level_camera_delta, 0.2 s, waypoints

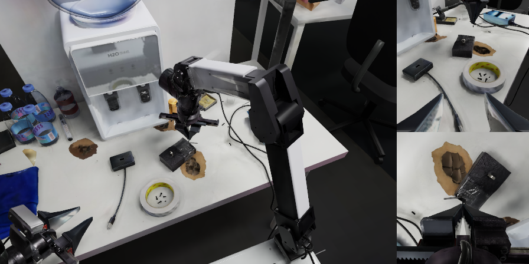R -29 611 521, -1 100 3, -98 -1 18, 1. L -260 561 247, 54 32 78, 82 -1 -57, 39. Camera 706, 0 75 66, 100 0 0

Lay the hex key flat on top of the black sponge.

R464551511501500501499 L500500500501500500501
